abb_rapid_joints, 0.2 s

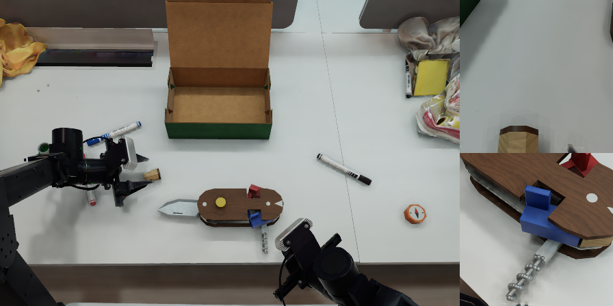R joints 51 38 17 -17 8 6, 178 -117 85, 57 52 -64, 66 -75 -2, 0. L joints 5 106 54 -16 57 69, 362 188 43, 26 -82 -51, -96 -28 -3, 50. Camera -2 -2 848, 46 -1 -89, 1 -100 1
T_ROB_R: MoveAbsJ [51.3,38.5,16.8,-16.6,7.6,6.5], vmax, fine, tool0;
T_ROB_R: g_MoveTo 0.0;
T_ROB_L: MoveAbsJ [4.6,106.3,54.1,-15.7,56.6,68.9], vmax, fine, tool0;
T_ROB_L: g_MoveTo 49.9;

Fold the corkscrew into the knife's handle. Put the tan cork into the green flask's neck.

T_ROB_R: MoveAbsJ [51.2,39.3,16.3,-17.9,9.8,7.0], vmax, fine, tool0;
T_ROB_L: MoveAbsJ [5.1,105.9,53.9,-17.7,58.3,69.9], vmax, fine, tool0;
T_ROB_L: g_MoveTo 49.7;
